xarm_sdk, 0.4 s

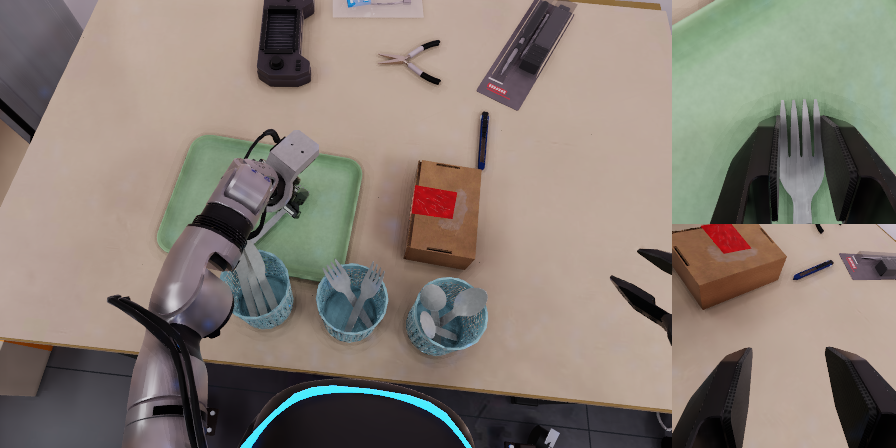R 288 -312 171, 66 54 -52, 73 -64 26, 42. L 415 117 14, 39 -27 -88, -56 -83 0, 23. Camera 96 15 669, 38 5 -92, 12 -99 0
right.set_servo_cartesian([288.0, -311.7, 171.2, 153.0, -54.4, 71.2])
right.set_gripper_position(438)
left.set_servo_cartesian([415.4, 117.2, 14.5, 179.7, -28.3, -33.9])
left.set_gripper_position(239)

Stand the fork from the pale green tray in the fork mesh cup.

right.set_gripper_position(444)
left.set_servo_cartesian([413.0, 116.3, 48.0, 179.4, -29.0, -34.1])
left.set_gripper_position(0)
